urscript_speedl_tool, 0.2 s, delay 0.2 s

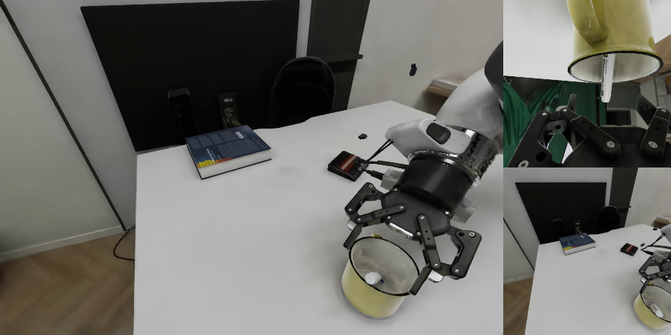R 158 296 169, -63 55 -55, 65 0 -76, 85. Camera 410, -2 58 81, 100 4 0

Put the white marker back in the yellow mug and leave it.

speedl(in_tool([-0.002, 0.001, -0.014, 0.00, 0.00, 0.00]), a=5)
rq_move(0)
